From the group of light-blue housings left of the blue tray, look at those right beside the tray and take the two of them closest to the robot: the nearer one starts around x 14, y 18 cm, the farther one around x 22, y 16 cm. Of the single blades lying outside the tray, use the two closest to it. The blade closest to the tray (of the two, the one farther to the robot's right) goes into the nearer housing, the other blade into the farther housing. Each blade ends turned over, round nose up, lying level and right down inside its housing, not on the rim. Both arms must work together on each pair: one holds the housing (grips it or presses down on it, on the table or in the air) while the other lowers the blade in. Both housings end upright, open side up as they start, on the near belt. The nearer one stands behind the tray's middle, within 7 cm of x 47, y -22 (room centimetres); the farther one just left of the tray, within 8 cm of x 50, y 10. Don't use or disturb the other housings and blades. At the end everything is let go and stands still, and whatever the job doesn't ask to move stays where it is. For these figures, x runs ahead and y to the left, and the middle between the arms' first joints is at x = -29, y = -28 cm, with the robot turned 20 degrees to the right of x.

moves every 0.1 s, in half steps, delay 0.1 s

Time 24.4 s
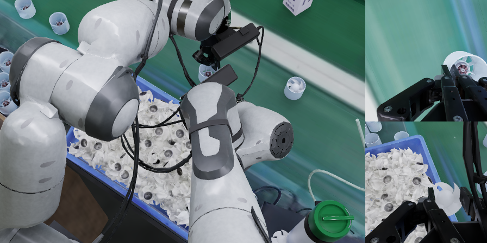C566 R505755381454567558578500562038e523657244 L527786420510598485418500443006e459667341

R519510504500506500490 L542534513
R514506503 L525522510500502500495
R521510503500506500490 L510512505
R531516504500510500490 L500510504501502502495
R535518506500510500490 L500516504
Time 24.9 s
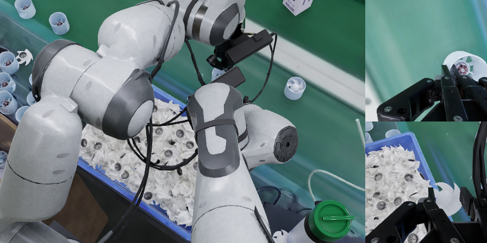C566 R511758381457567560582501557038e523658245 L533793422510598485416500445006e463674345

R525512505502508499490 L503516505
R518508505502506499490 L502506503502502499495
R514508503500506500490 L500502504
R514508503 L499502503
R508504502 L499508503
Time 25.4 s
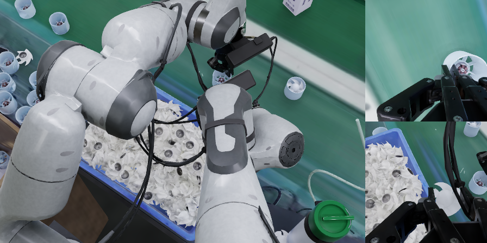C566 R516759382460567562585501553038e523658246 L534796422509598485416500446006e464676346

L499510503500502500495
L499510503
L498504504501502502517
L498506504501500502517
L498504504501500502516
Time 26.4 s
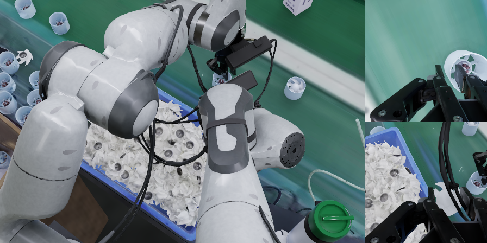C566 R516760382460567563585501553038e523659246 L534798422509598485415500447022e465677347

hold
hold
R504502502 L500478500493500497500
R506504506 L500456500488500493500
R521514522 L496450498481500489500
R536522537 L490466492477500486500
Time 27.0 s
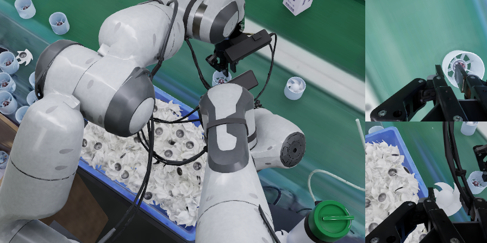C566 R518761384461567563585501553038e524661248 L534791422513597478415500447022e462677348

R543528544 L485492484476500485540
R537528543 L482500483477500484540
R532526542 L484512486477500484540
R533530543 L490520492476500485539
R532532546 L498530501477500486530
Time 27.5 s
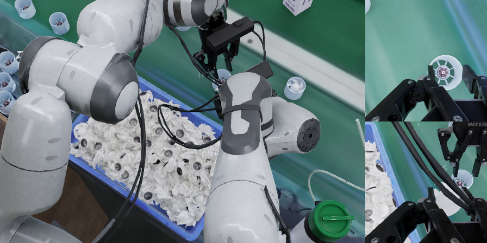C566 R528769395461567563585501553038e525670258 L528792418526587458415500447051e455681354

R529532545 L505532504477500486521
R522534545 L507532503480500487512
R516534540 L505530504485500488500
R510524530 L504520502491500494500
R502518522 L504508500
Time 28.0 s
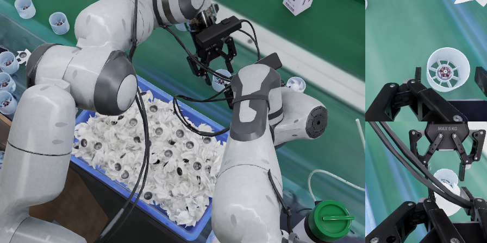C566 R534778405460567563585501553038e528681267 L528800418534577446415500447072e453693361

R498516518 L506502501
R499520517 L503506501
R500518514 L501508502
R500510512 L501508502
R499508510 L501506502
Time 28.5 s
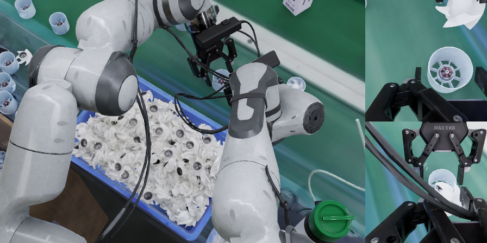C566 R534782409460567562585501553038e529687270 L529801418534576445415500447072e453695361

R500510512 L501506502
R500512512 L501506502
R501508509 L501504502
R500502504 L501504502500500500460
L501506502500500500460
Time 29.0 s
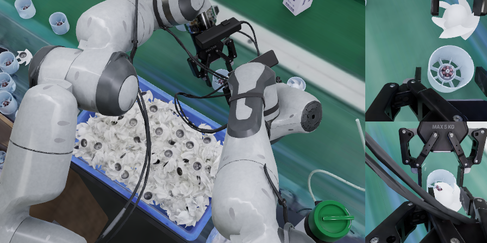C566 R534784411460567563585501553038e529689271 L529801418534576445415500447070e453696361

L500506500500500500460
L500502500500500500460
L500500500500500500460
L500500500500500500460
L500500500500500500460
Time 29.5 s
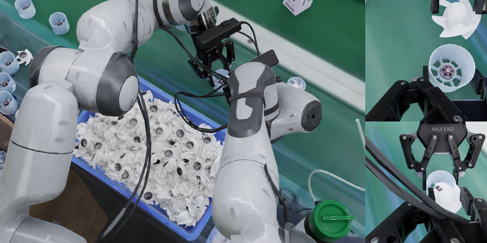C566 R534784411460567563585501553038e529690271 L529802418534576445415500447055e454696361

hold
hold
R493502512
R485504524
R482508535
R482510535
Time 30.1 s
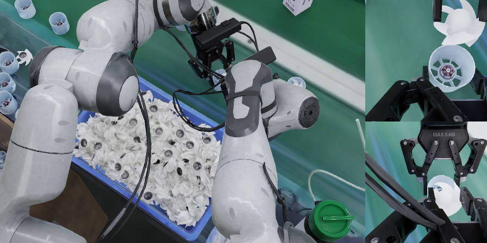C566 R531784414460567562585501553038e529693272 L529802418534576445415500447055e454696361

R485514529
R488516522
R494518516
R496514512
R497512507
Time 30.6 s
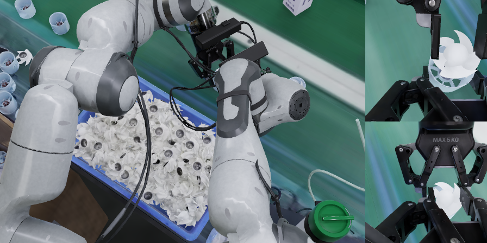C566 R529787419460567562585501553038e530700275 L529802418534576445415500447055e454696361

R499516503
R499516503
R499514503
R499512503
R498508501
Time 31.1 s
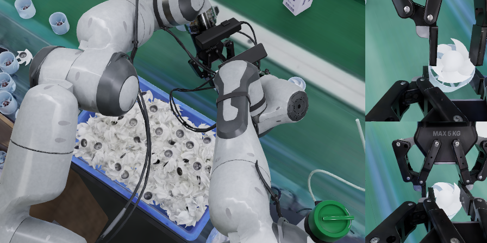C566 R529791419460567562585501553038e530702276 L529802418534576445415500447055e454696361

R498504501
hold
hold
R499502503502500499514
R499502503502500499513
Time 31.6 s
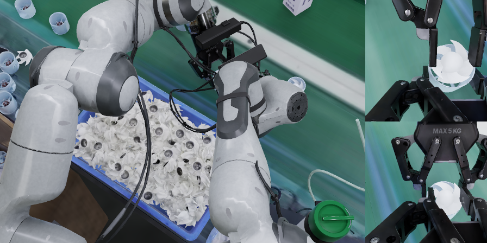C566 R529791419460567563585501553038e531703276 L529802418534576445415500447055e454696361

R498502501500500500513
R498500501500500500508
hold
hold
hold
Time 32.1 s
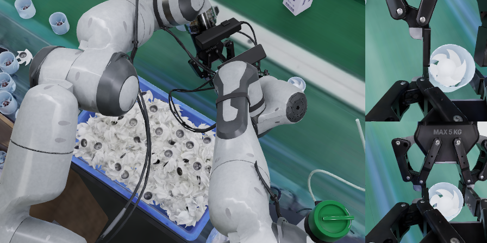C566 R528791420460567563585501553051e531702275 L529802418534576445415500447055e454696361

hold
R504486495505494497500 L500500500500500500517
R505472490510488493500 L500498500502500499517
R500458481513484491500 L498492504502502499517
R494456475515482490500 L496484505502504499512
R482462471515484490500 L489460512503508501500
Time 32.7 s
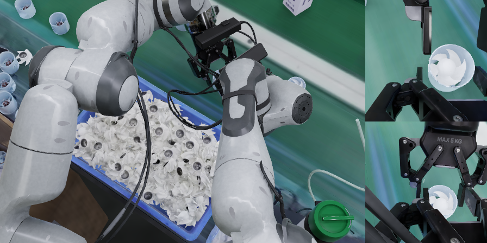C566 R529784417458564564578490561051e530696274 L529801419534576445415501448072e453695361

R478468469514484489500 L480444517506512501500
R473470470516482487500 L464438518507514500500
R473472470516482487500 L454450513506514498500
R473474470517482489500 L444462510506512498500
R472474471515482490500 L443466508506514498500
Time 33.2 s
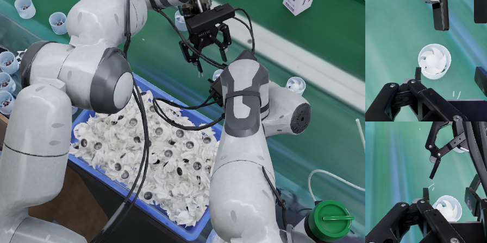C566 R522776411454559566565472570051e528685269 L520787423528579446409504458072e450688359

R469474470515482490500 L441466505506516498500
R470476472516482487500 L438468504507514500500
R470476472516482487500 L437472505509514499500
R470476472515482490500 L438470504508516497500
R470478472515482490516 L439472506508516497500
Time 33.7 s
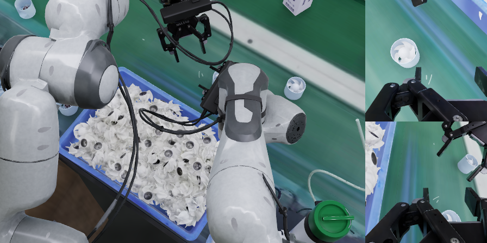C566 R514770404449555566549455575051e527677264 L504778425523583449404509472072e445679357

R471478473517482489516 L438474504509516499500
R467478474516482487513 L434480505509518499500
R467478474514482489500 L434488505509518499500
R469480475515482490500 L433502507509518499500
R470480476517482489500 L432506506511518498500
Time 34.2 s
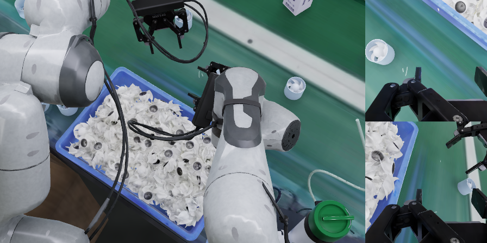C566 R506764399444551565530440574067e526671259 L486774427516586452401512488072e440672353

R469480475517482489500 L432506506511520498500
R467478474514482489500 L432508506511520498500
R468478476514482489500 L433510507511520498492
R469480477516482487500 L433510507511520498492
R467482478517482489500 L433508507510518501493
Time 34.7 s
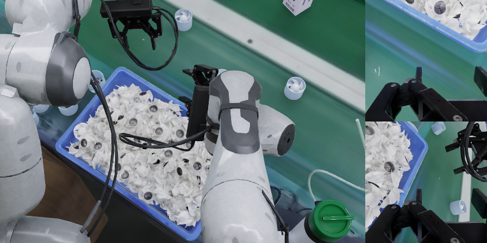C566 R498759394439548563511427567067e526666255 L469776429510590458401515508064e435667350

R465482480515482490500 L433508507510518501500
R466480481514482489500 L435508506511520498500
R466480481516482487500 L432508506511518498500
R464482481516482487500 L431508507511518498500
R465484482514480489500 L433510507509520499500
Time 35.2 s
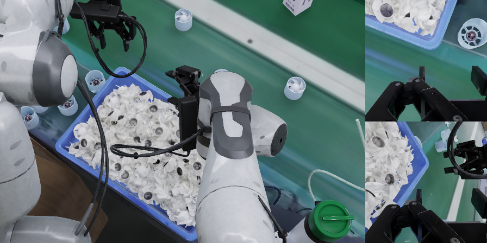C566 R489754390434546560492417556067e525663252 L450778431505594466405514526064e430663347

R466484484514480489500 L435510506509518499500
R467480486517482489500 L435508506511518498500
R466482484517482489500 L433508507511518498500
R463484483514482489500 L433510507509518499500
R466484484514482489500 L436510508509518499500
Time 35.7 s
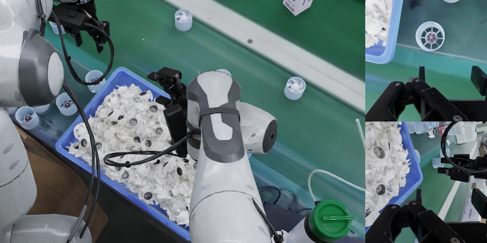C566 R481750387430546554475412541067e524662250 L433781433501596473411513543064e425660345

R464480485516482487500 L436510508511520498500
R466482484516482487500 L435508506511520498500
R466482484516482487500 L435510506509518499500
R466482484516482487500 L436510508509518499500
R464482485514480489500 L434510509511518498500
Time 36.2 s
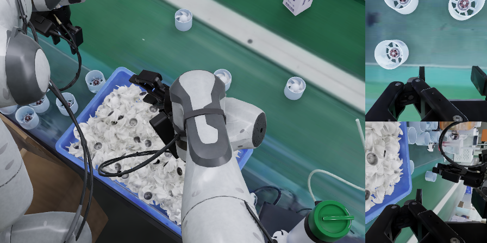C566 R472745384426546550459411522067e523661248 L415783436499598482420510559064e420659343

R464482485514480489500 L433510507511518498500
R467482486516482487500 L435512506511520498500
R466482484516482487500 L438512507509520499500
R465482482516482487500 L436512508509518499500
R469484485514484489500 L440514510509518499500
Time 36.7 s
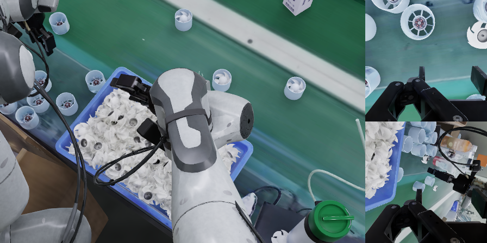C566 R462740380424548543447415501067e522660247 L397786437499600491431506572064e414659342

R474486486511486491500 L451516508509516499500
R478488488509488492500 L466514506506512498500
R483490492508490495500 L477516505504510500500
R487492491507492496500 L484518505503508498500
R490494492505494497500 L490520507503506498500
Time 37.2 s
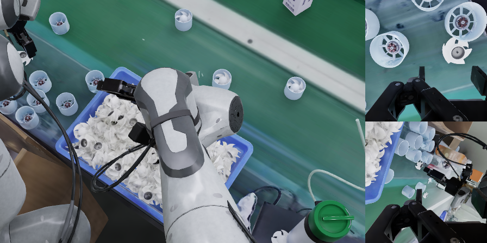C566 R457738378423549540443419489067e521659245 L387790438499600496439502579064e410661342

R490494492505494497500 L492516505503506498500
R490494492505494497500 L492512505504506500500
R491494494502496496500 L493512504504504500500
R491494494502496496500 L493512504502504499500
R491496494503496498500 L493512504502506499500
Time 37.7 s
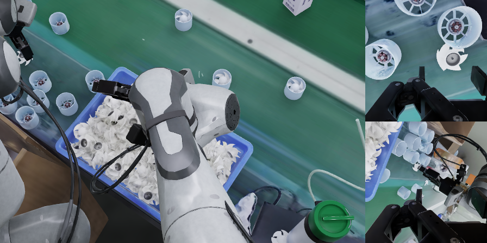C566 R455736377423550539441421484067e521659245 L385793439499600499443501582064e408662343

R494498494 L496508505
R498498497 L499504503
L504502502
L504502502
R498498497
